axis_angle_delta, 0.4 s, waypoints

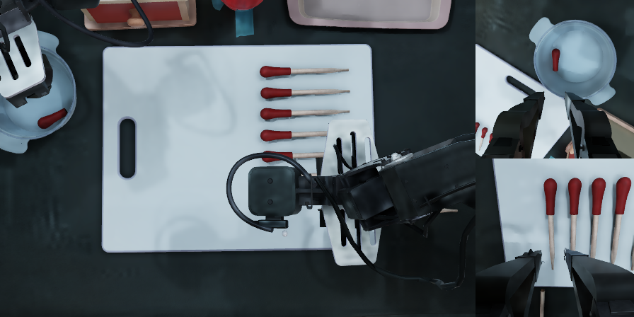R -130 -128 62, -3 11 -99, 100 -1 -3, 18. L 10 211 108, -23 -12 -97, 86 44 -26, 24. Camera -129 -5 714, 7 -2 -100, -2 -100 2

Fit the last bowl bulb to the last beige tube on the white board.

right position: 3.1 -12.3 2.5; rotation: -0.21 0.38 -0.90 3.8; gripper: 1.9
left position: 0.0 0.0 0.0; rotation: -0.28 -0.58 0.76 0.1; gripper: 2.4
